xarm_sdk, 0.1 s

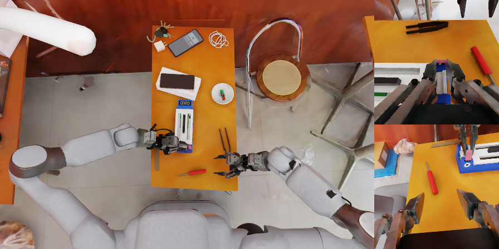R 278 -150 82, 2 75 -67, 100 -3 0, 59. L 363 -36 67, -4 -82 -58, -100 5 0, 16. Camera 118 -30 1391, 25 0 -97, -1 -100 0
right.set_servo_cartesian([277.8, -149.9, 81.8, 179.7, -48.3, 88.8])
right.set_gripper_position(566)
left.set_servo_cartesian([362.6, -35.6, 66.9, -179.5, -54.7, -93.2])
left.set_gripper_position(150)

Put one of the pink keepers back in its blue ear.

right.set_servo_cartesian([277.8, -149.8, 81.9, 179.6, -48.3, 88.8])
right.set_gripper_position(574)
left.set_servo_cartesian([362.4, -35.5, 63.9, -179.5, -54.6, -93.2])
left.set_gripper_position(0)
